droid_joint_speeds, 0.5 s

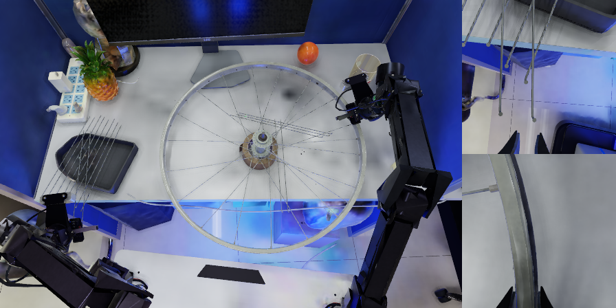R joints -4 131 120 -58 -12 -28, 533 -306 82, 34 17 -93, 44 -90 0, 13. L joints 69 51 32 -53 24 53, 128 441 63, 45 10 -89, 23 -97 1, 11. Camera 12 -14 886, 40 7 -91, 11 -99 -2

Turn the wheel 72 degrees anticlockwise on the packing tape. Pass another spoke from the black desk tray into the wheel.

[0.00, 0.00, 0.00, 0.00, 0.00, 0.00, 1.00, 0.00, 0.01, 0.00, 0.00, 0.01, 0.01, 0.88]
